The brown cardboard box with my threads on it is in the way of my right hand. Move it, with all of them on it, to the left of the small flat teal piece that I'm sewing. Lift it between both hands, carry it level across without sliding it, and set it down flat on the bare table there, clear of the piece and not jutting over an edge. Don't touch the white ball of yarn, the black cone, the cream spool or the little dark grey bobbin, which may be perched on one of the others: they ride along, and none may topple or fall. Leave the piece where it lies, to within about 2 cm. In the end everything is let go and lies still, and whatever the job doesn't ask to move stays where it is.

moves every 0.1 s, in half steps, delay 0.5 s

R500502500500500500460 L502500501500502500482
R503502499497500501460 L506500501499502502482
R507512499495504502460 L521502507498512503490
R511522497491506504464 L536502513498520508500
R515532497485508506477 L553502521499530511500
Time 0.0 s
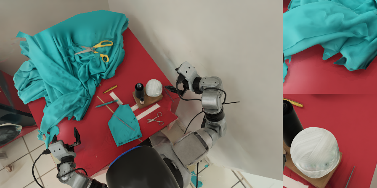C573 R532662313431559543555504583083e572659263 L420688262468530590594496534082e475681199

R518538496483508506491e507502479 L564504525498536512500
R517540498481510505500e508500482 L571506529497540514500
R512542495479508509500 L573508530495542513500
R510540499479510509500 L575510531495542513500
R510544499480510507500 L573512530495542513500
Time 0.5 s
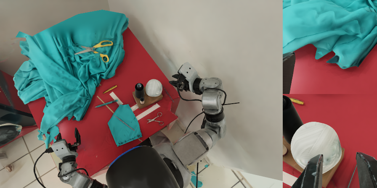C573 R533665313431560542557509582019e572660261 L424689263474530592596499528065e476681198

R507542499480510507500 L573516530495540513500
R507544499480510507500 L572516531495540513500
R506544501480510507500 L573514534497542514500
R503542502480510507500 L570516535497542514500
R502542505481510505500 L570518535497542514500
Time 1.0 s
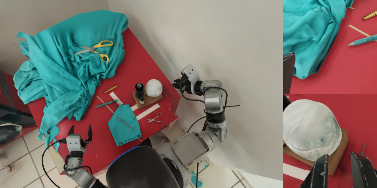C573 R537674312432563538563524574015e572661258 L439690269499531595600509498065e475680195

R502542505481510505500 L570520535495540513500
R497544505481510505500 L572522536495540513500
R496544507481510505500 L570524535495540513500
R493544508480510507500 L570526535495542513500
R492544507480510507500 L570528535495542513500
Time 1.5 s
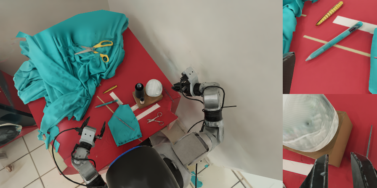C573 R538685312431565532567541562015e570663258 L456693277527536589592519464065e471680198

R489544508480510507500 L569530537495542513500
R486542508481508505500 L565530535495540513500
R492526507489504503500 L545520523497526510500
R492524507490504501500 L539518520496522507500
R489522508492504502500 L536514522499522506500
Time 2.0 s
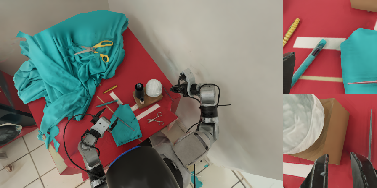C573 R537695313430566528569554548015e567665260 L471698285549542576574526438065e467680206

R487522507489504503500 L536514525499522506500
R491518504492504502500 L529514518499518506500
R493512505495502502500 L522508517500514504500
R492508507496502503500 L518504517501512503500
R492506507 L516504516501510503500
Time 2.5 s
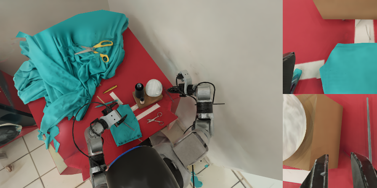C573 R536702314429566524570560539015e564666263 L480703291560549564558529424065e464679215

R492506507499500502500 L514502512501508503500
R492506507 L513500514501506503500
R490504506499500502500 L513498514501506503500
R493502505 L508496514
R493500505 L506496510502504501500
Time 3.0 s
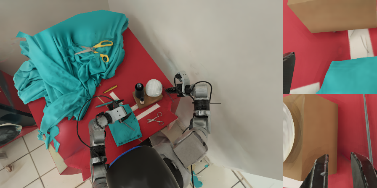C573 R534706315429566522570564531015e561667265 L486706294566552554546529416065e463677222

R493500505500498500500 L505494512502504501500
R493498505 L505492512
R494496503 L504492509
R495494504 L501492507
R497494505 L501490507
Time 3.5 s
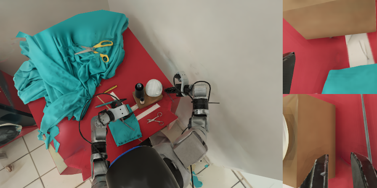C573 R534708315428566522569566529015e560667266 L489707295567554551542529414065e463676225

R495494504 L501492507
R497494505 L501492507
R498496503 L501492507
L500494504
L500496504
hold
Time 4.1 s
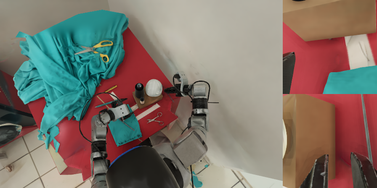C573 R533708315428566521569566529015e560667267 L489708295568554550541529413065e463675226

hold
hold
hold
R497504501500498500500 L503504502
R495508502500494500500 L506508506500502500500
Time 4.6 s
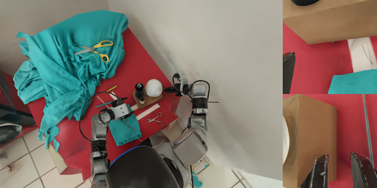C573 R533708316428566521569566530015e560667267 L489707296568553551541530414065e463675227

R490514501500488500500 L511512509
R488518498498486499500 L515516511
R487518495498484499500 L516518512500504500500
R487516495498484499500 L516516512
R489512496498488499500 L516512509
R489510496497494501500 L514508508
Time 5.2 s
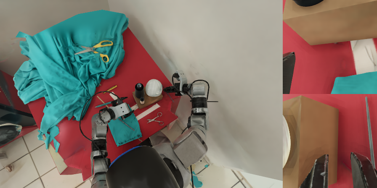C573 R532708316427566520568565532015e560666268 L490707297568553551541530414065e464675228

R488508493 L513506505
R484506491 L513504505
R483502493 L512500502502504501500
R486500492498500503500 L513496501
R488500493497500505500 L512496500503504499500
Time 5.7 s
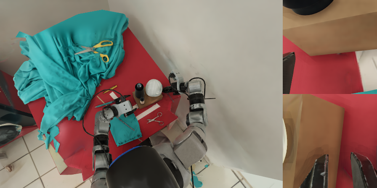C573 R529711316426566512565565540015e558665271 L493710301569553550540530413065e465672232

R486498492496500507500 L513492501
R484498491495500509500 L516492500504504497500
R482498492497498510500 L518490501505504496500
R482498492497498510500 L518490501505504496500
R482496492497498510500 L517488503505504496500
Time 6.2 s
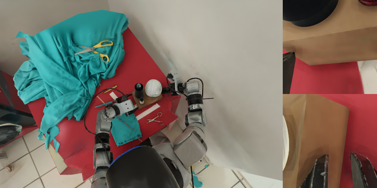C573 R527711315426567511565565540014e557666270 L495710301569553550540530413065e466672234

R482494492497498510500 L519486504505504496500
R481494494497498510500 L519486504505504496500
R481492494497498510500 L519484504506504494500
R481492494497498510500 L520482505506504494500
R480490495499498511500 L520480505507504495500
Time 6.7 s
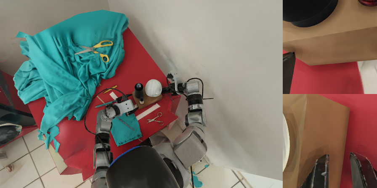C573 R527711315426566511564565541014e557666270 L495710301569553550540530413065e466672234

R480488495499498511500 L519480506507504495500
R480486495499498511500 L519478506507504495500
R481484494496498511500 L519476504506506494500
R481482494496498511500 L519474504506506494500
R482482492496498511500 L519474504506506497500
R479484493498498512500 L519476504506504497500
R479486493498498512500 L517480503506504497500
R479488493496498511500 L517482503506504497500
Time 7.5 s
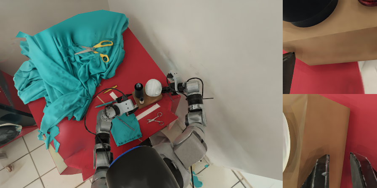C573 R527710316426566512565565541013e558666270 L495709302569553550540530413065e466672233

R480490491496498511500 L517484503506504497500
R480490491496498511500 L518486501505504496500
R479490493498498512500 L517486503505504496500
R482492492496498511500 L520486502506506497500
R483494493497498510500 L521484503506506497500
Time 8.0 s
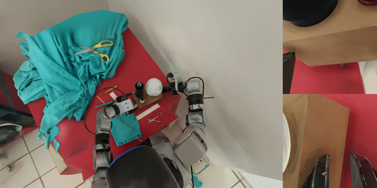C573 R527709316426566512565564541013e558665270 L495707302569552550540530413065e466672233

R483494493498498508500 L521484503506506497500
R485496494498498508500 L521484503506506497500
R485496494498498508500 L521484503506506497500
R485496494498498508500 L520484502506506497500
R485496494498498508500 L520484502506506497500
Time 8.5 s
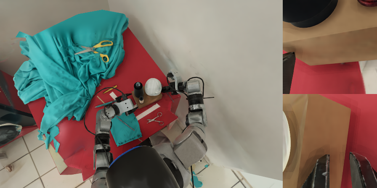C573 R526708316425566512564565540013e558665270 L494707302569553550540530413065e466672233

R485496494498498508500 L521486503506506497500
R485496494498498508500 L521486503506504497500
R486496492498498508500 L520486502505504496500
R486496492496498507500 L520486502505506496500
R485496494496498507500 L521486503505506496500
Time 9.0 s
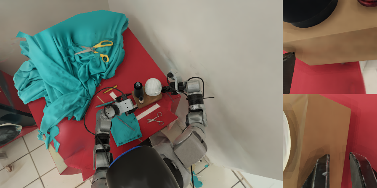C573 R526708316425565512564566541013e558665270 L494707302569553550540530413065e466672233

R485496494498498508500 L521486503506506497500
R485496494498498508500 L521484503507506495500
R485496494498498508500 L521484503507506495500
R485496494498498508500 L521484503507506495500
R485496494498498508500 L521484503506506497500
R485498494498498508500 L521484503506506497500
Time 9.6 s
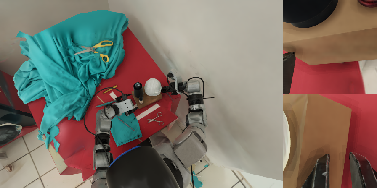C573 R526708315425565512564566540013e558666270 L494708301569553550540529413065e466672233

R483494493498498508500 L520482502505506496500
R482492492498498508500 L518480501505504496500
R479488488496496507500 L513476498505504496500
R475486488498496508500 L509472496506502497500
R470484483498494508500 L505470491506502497500
R467480481498492508500 L500468488505500498500
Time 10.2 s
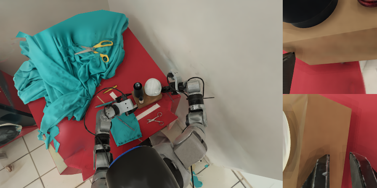C573 R526708316425565512563566541013e558666270 L494708302569552550540530414065e466673232

R462476478497492510500 L497464485
R458476476496492507500 L494462483505500498500
R456476475498492508500 L491464479505498498500
R456476475498490508500 L491464479505498498500
R456476475498490508500 L489466478504498500500
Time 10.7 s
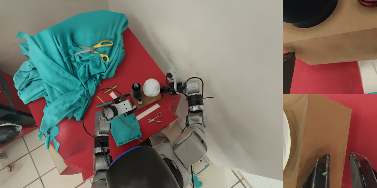C573 R524705314424564510562567542013e558666269 L492705300567553552542530414065e465674229

R456476475496490507500 L490466481503498499500
R456478475497490505500 L488470480504498497500
R456478475497488505500 L487474479504498497500
R456482473497488505500 L487478479504498497500
R457486474497490505500 L489480478504498497500
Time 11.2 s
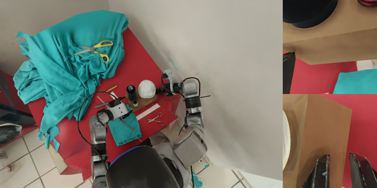C573 R518701311423563508559568544013e557667269 L487701295565553554545530416065e464676223

R458490472497490505500 L488486477504496497500
R459492475497490505500 L488488477
R459496475498490503500 L487488479504498497500
R460496473498490503500 L487490479504498497500
R460498473498490503500 L488490477504498497500
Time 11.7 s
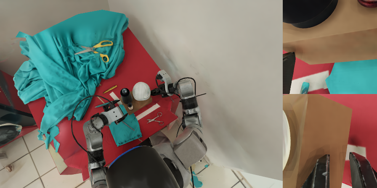C573 R512698308422562503556568547013e554668269 L481697290561554557549531418065e462678218

R458496472497488505500 L488492477504498497500
R458494472497488505500 L486492476504498497500
R458494472497490505500 L485492478504498497500
R457492471497490505500 L485492478503498499500
R457492471497488505500 L483494477503496499500
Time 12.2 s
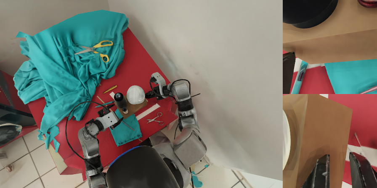C573 R505697304422562500554568550013e551670268 L476697285558554560553531421065e461678212

R456492468497488505500 L482494474e487494470
R456494468495488504500 L484494475504498497500e487494470
R458494469495488504500 L488494477504498497500
R460496473495490504500 L487494479504496497500
R470496476495492504500 L494494485
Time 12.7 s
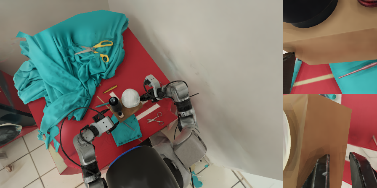C573 R499697300422562496551568553013e550670268 L470696280555554563557531424065e460678206

R472496477497492505500 L496494486
R472494477497490505500 L496494486503500499500
R473494478497492505500 L496494486
R475494479495492504500 L497496489
R475494479495492504500e502496505 L497496489501500498500
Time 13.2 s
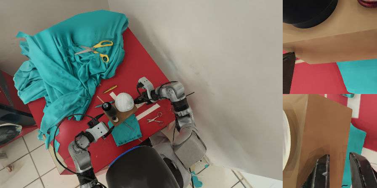C573 R492697297422562493549568555013e548671269 L465697275552554566560531427065e459677201

R475494479494492506500e503496506 L497498489
R474492476493492508500 L497498489
R475494479494494506500 L497496489
R478494478494494506500 L500498491501500498500
R480494479494492506500e506496506 L502500492
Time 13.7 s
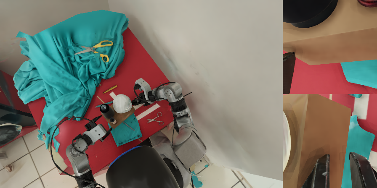C573 R490697295423563491549567556013e547671269 L463696273551554567561532428065e459677199

R483494481496494507500e509494505 L504498493e492494489
R483492481494494506500 L505496496e492494491
R487496483494496506500 L508498498
R489496487495496504500 L508498498
R487494486494496506500 L508498498
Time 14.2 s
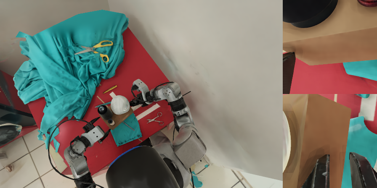C573 R488697294423563490548567557013e547670270 L461696272550554567563531429065e458676198

R489494487495496504500 L507498499
R489494487495496504500 L507496499
R489494487495496504500 L507496499
R489492487494496506500 L505496498
R489492487496496507500 L505496498
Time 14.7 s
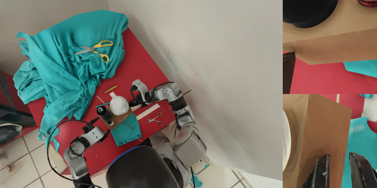C573 R487697294423563490547567557013e548669270 L461696271550555568563531429065e457676197

R489492487496496507500 L507496499
R489492487497496505500 L507496499
R491494488497496505500 L507496499
R491494488497496505500 L507496499
R489492487495496504500 L505496498
R487494486495494504500 L504498497
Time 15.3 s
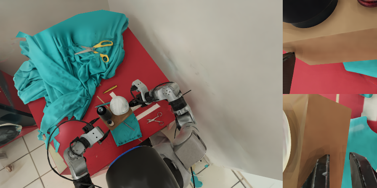C573 R487697294423563489547568557013e548670270 L461696271550555568563531429065e457676197

R482494483495494504500 L501498494
R480494479496492507500 L499498490501500498500
R472494477496492507500e505494507 L493498484
R468494475496492507500e503492511 L491496483502498501500
R461492471493492508500 L487494481502498501500
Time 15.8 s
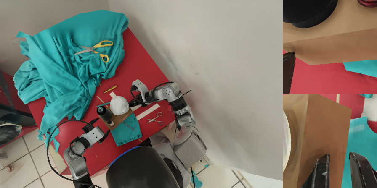C573 R487697294423563490547567557013e549669270 L461696271549555568563531429065e457676196

R456492468493490508500 L481496478502496501500
R456490468493488508500 L481494478502496501500
R457492467494488506500 L481494478
R457492467494490506500 L481494478500498500500
R456494468496490507500e483496509 L481494476503498499500
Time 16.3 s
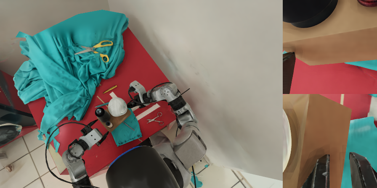C573 R484698292423563487546568558013e548669272 L458697268548555569565531430065e457675194

R457492467496488507500e484494512 L481494476503496499500
R455490466494488506500 L480494475503496499500
R453488465493490508500 L477496476500496500500
R456488464494488506500 L477496476500496500500
R456488464496488507500 L479496477503496499500
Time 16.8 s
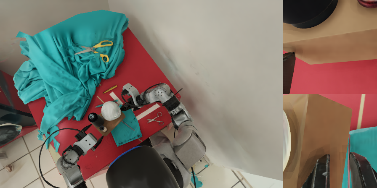C573 R478698288423562483542569559013e544669272 L453697264544556570568531433065e457674191

R456488464497488505500 L480496475503496499500
R456490464497488505500 L480494475503496499500e491482479
R456490464497488505500 L479494477e488482480
R456490464496488507500 L479494477502498501500
R457488467496490507500 L480494479503496499500
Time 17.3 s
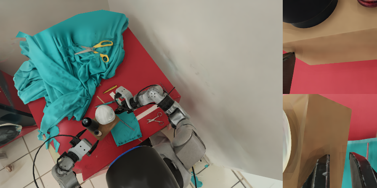C573 R470698284424561478538569561013e540669274 L447697258540556572571531437065e457672187

R454486463494488506500 L479494477502496501500
R454486463494488506500 L477494476502496501500
R455488461495488504500 L477494476502496501500
R456490459497488505500 L477494476502496501500
R456492459496488507500 L477498476502496501500
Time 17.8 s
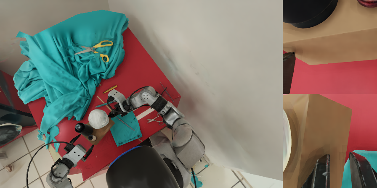C573 R464698280425561475536569563013e535668274 L442697253537556574574531440065e456670184

R455496458496486507500 L477504476
R455504458493486508500 L476512477502496501500
R455510458493488508500 L476516477501496503500e491490495
R460514461493490508500 L479516481e490490497
R462512462496490507500 L482518483503498504500
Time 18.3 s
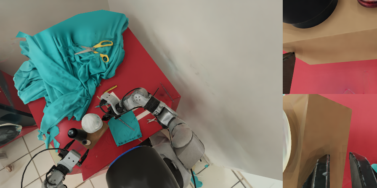C573 R457698276427562471533569564013e529667274 L437697248532557576577530444065e456668181

R468514468496490507500 L486520488
R471514470496490507500 L489520491501498503500
R476512470496492507500 L492522493
R479512472494492506500 L494522494
R481506473495492509500 L497518498
